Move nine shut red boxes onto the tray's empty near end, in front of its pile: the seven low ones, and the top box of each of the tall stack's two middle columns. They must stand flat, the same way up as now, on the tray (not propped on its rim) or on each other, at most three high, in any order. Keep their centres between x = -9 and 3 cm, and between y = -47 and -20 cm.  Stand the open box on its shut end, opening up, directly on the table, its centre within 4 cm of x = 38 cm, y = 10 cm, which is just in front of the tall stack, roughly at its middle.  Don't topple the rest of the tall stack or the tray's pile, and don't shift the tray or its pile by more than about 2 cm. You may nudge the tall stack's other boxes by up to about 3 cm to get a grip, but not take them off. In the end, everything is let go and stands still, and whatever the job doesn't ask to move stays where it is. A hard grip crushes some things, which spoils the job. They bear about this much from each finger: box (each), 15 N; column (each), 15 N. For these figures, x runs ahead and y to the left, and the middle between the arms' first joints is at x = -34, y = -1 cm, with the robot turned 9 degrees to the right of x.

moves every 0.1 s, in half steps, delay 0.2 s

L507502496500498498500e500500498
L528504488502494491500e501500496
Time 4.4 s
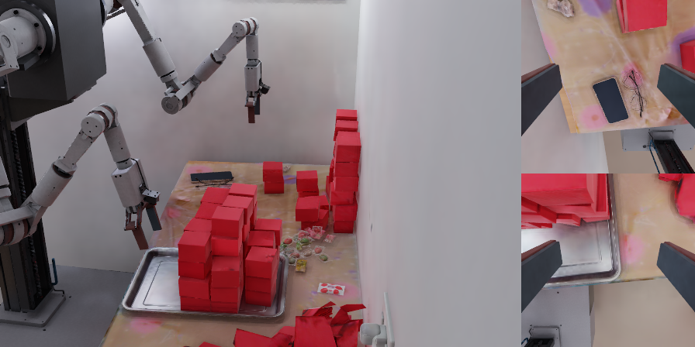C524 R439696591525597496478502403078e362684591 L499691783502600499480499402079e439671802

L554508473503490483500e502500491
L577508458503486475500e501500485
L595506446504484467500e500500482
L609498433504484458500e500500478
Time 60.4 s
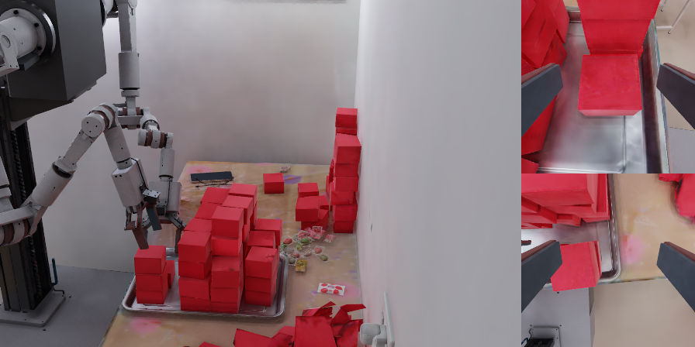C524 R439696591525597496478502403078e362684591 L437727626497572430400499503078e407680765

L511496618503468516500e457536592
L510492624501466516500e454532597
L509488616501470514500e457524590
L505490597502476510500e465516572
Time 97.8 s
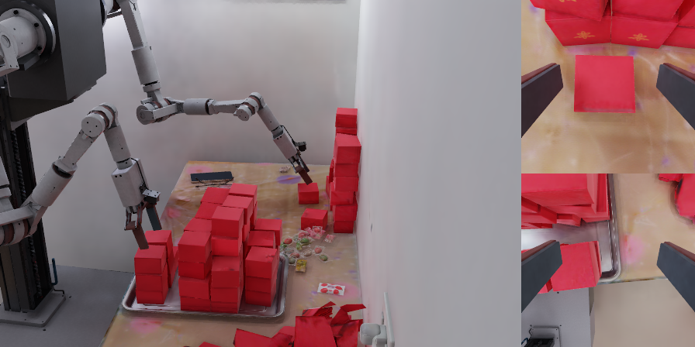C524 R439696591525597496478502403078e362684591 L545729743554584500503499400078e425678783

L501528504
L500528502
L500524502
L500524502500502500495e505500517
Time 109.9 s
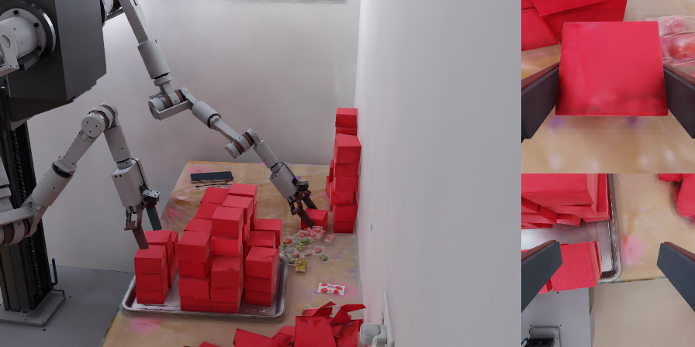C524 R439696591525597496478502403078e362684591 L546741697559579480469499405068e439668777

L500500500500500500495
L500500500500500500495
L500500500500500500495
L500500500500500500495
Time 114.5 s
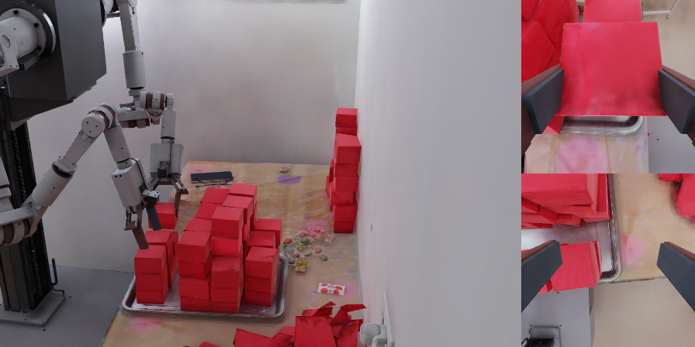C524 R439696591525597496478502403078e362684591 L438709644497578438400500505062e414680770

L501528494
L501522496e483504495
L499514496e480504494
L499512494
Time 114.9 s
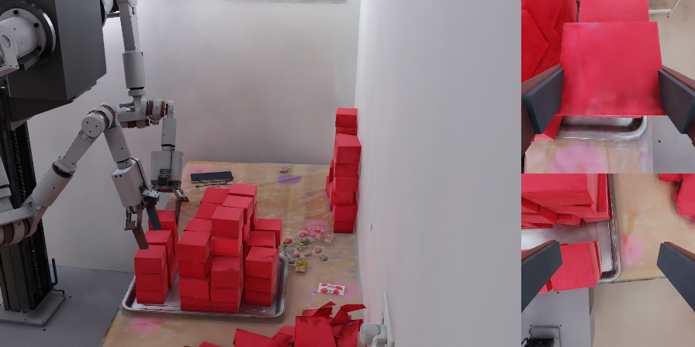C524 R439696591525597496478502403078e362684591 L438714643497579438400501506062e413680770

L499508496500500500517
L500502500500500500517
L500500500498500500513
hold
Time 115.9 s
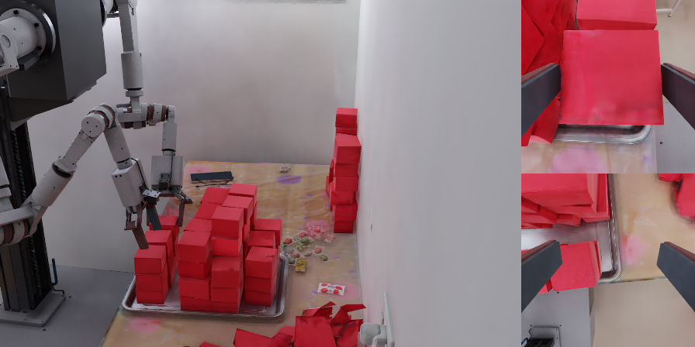C524 R439696591525597496478502403078e362684591 L438715643497579438400500505078e411681770

L505414566
L507424578
L507424578
L505456544
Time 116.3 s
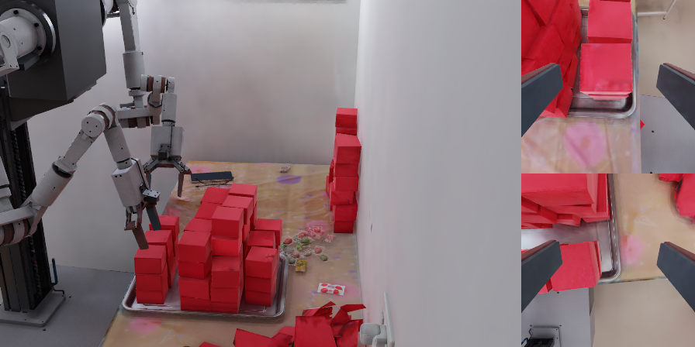C524 R439696591525597496478502403078e362684591 L438696653496578438400500506078e414680771

L502488510
hold
hold
hold
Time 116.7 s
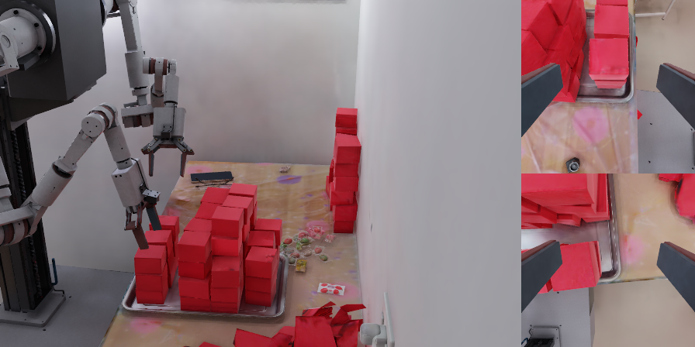C524 R439696591525597496478502403078e362684591 L439688661497578438400501506078e417680774

L505504503502498502500e502498498
L518514507504488501500e498500500
L535528513507476503500e490504502
L547542523511466504500e484506503
L560554535513458506500e481508506
L568562546513450506500e477510507
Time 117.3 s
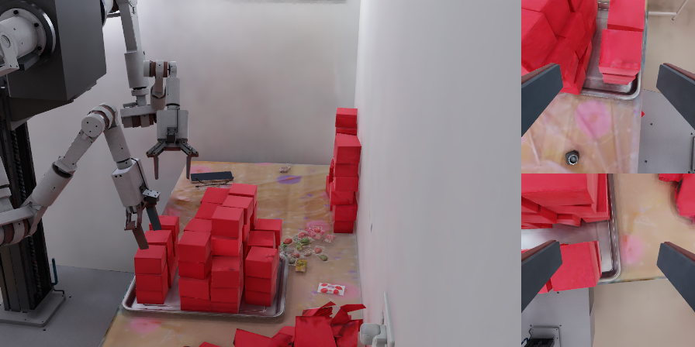C524 R439696591525597496478502403078e362684591 L445692663503580441400499493078e415681774

L574568557515442503500e473512509
L575570569516436501500e471512508
L575568579514434499500e467512511
L571566588513434495500e465512511
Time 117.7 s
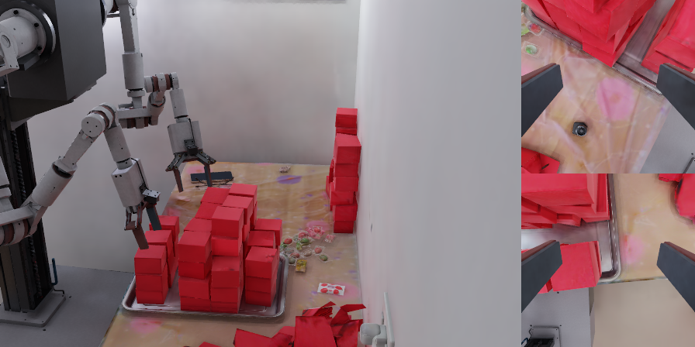C524 R439696591525597496478502403078e362684591 L461705673522586455412498453078e410683776

L566560595511432492500e466512513
L556550597510434488500e464512513
L550540598509438484500e464510511
L542530596506444480500e464510513
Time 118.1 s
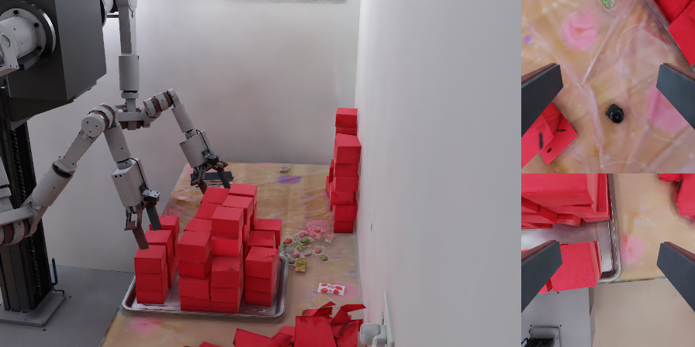C524 R439696591525597496478502403078e362684591 L476718693544588480447507415078e404685778

L532522589504448479500e466508513
L524516581504454479500e469508510
L518508570502462479500e473506509
L512502559500468480500e475506509
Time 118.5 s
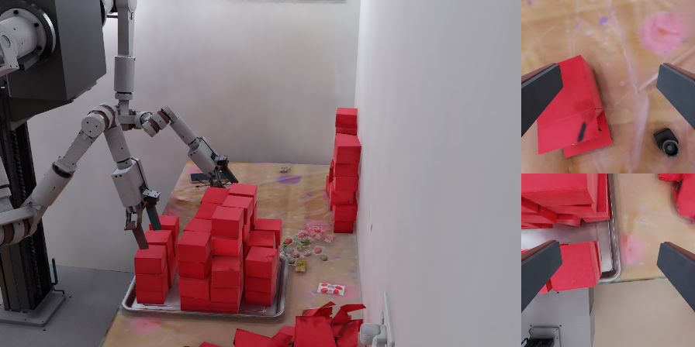C524 R439696591525597496478502403078e362684591 L485723712559580505489514402078e397687780

L507502547501476484500e481504506
L504500532502484487500e487502505
L502500518500490492500e492502502
L501500506e496500501
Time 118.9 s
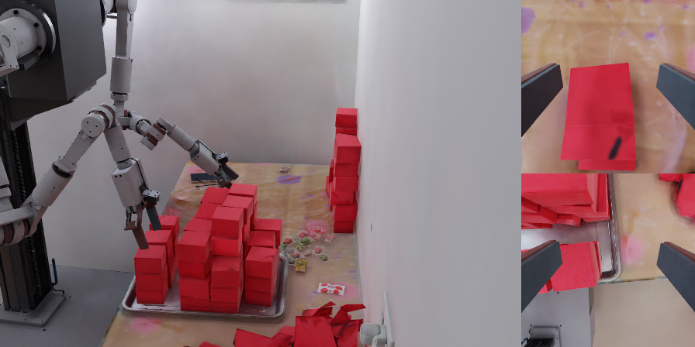C524 R439696591525597496478502403078e362684591 L488724724567571519513515402078e392688782

hold
hold
hold
hold
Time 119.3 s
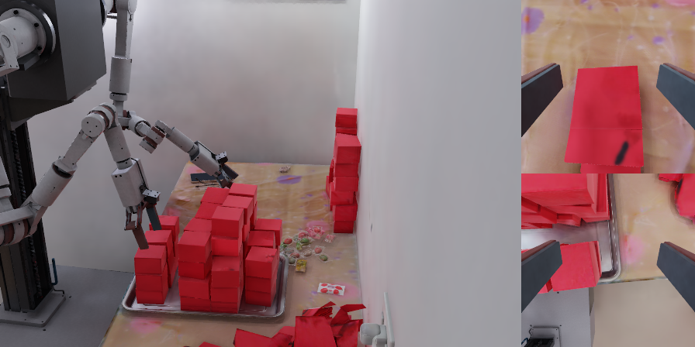C524 R439696591525597496478502403078e362684591 L488724726568570522516514402078e391688783

L495506505500504500500
L491510508500506500500
L495518507502504502500
L498522502
L500522500504500499500
L500520500
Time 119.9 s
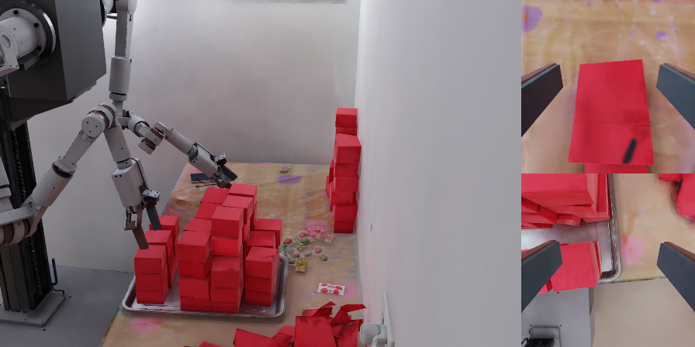C524 R439696591525597496478502403078e362684591 L488727727569570520513515402078e391689785

L500518500
L500516500
L500514500
L499506504
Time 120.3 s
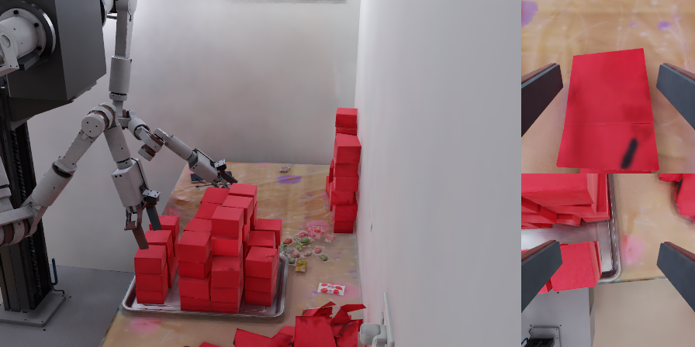C524 R439696591525597496478502403078e362684591 L488731727569569521513517402078e391689785

L498502511
L498500511
L498500511
L498500509
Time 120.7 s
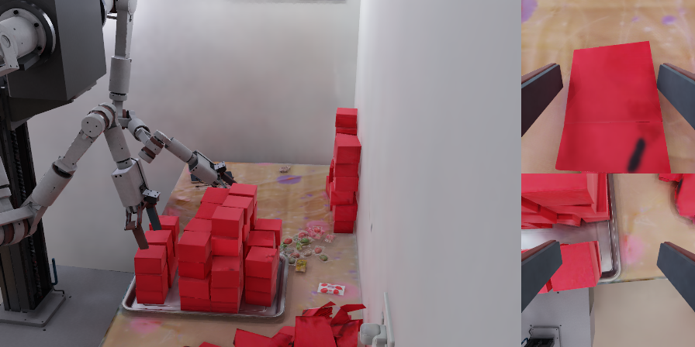C524 R439696591525597496478502403078e362684591 L487732728569569522513517402078e390689786

L499502506
L499502506498500500500
L499502504494500501500
L499502504494500499500
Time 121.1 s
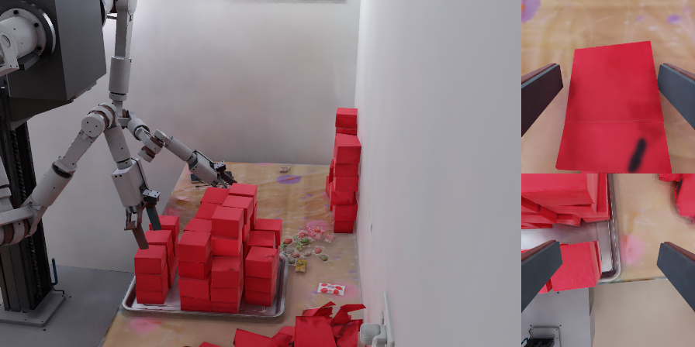C524 R439696591525597496478502403078e362684591 L487732730569569521514517402078e390689788

L501504504494500499500
L499504504494500499500e483502507
L498502502e484502501
L498504502496500501500
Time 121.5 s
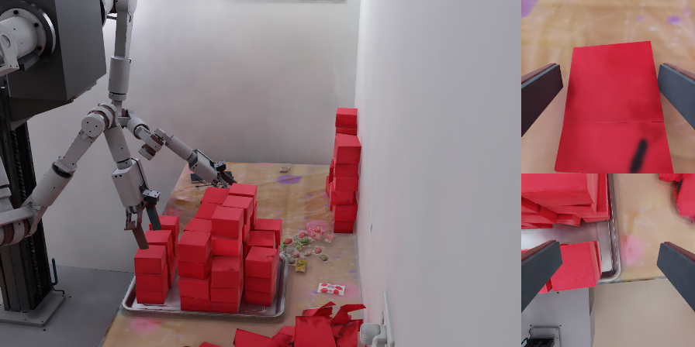C524 R439696591525597496478502403078e362684591 L487733730569570518513512402078e388690790

L500504502494500499500
hold
L498504502498500500500
L498504502496500501500
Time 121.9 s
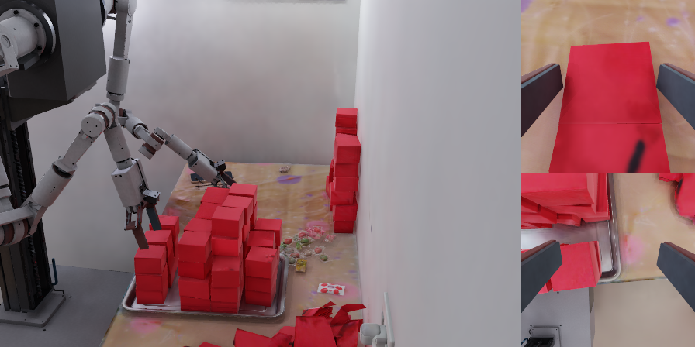C524 R439696591525597496478502403078e362684591 L487734731569570516513509401078e386690792

L500506502496500499500
L500504502
L498504502
L500504500498500500500
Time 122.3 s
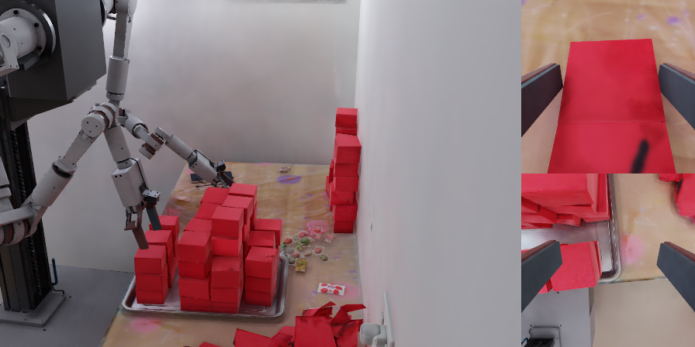C524 R439696591525597496478502403078e362684591 L487734731570570514513506401078e385690793

L500504500
hold
hold
Le491500496
